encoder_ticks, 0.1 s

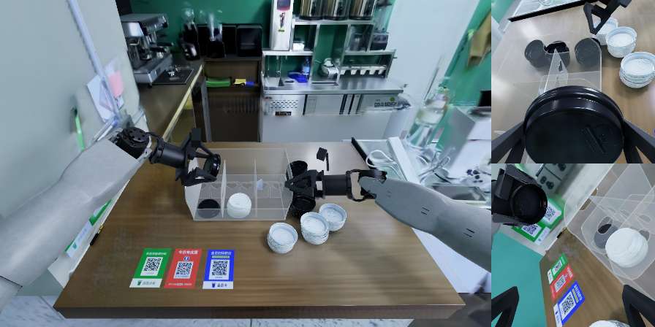R joints -58 -48 70 83 -100 -33 33, 681 -73 180, 21 96 -20, 62 -29 -73, 89. L joints 50 46 -43 -84 24 12 63, 705 154 231, 24 -83 -51, -95 -10 -29, 80. Torso joints -91. Base. Camera 155 60 635, 81 0 -58, 0 -100 0
1383,1502,2849,2990,906,1675,2421,89,2622,2568,1556,1098,2326,2186,2764,80,-91,0,0,2048

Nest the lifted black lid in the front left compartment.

1374,1501,2849,2972,958,1657,2435,90,2648,2565,1524,1125,2285,2202,2796,75,-91,0,0,2048
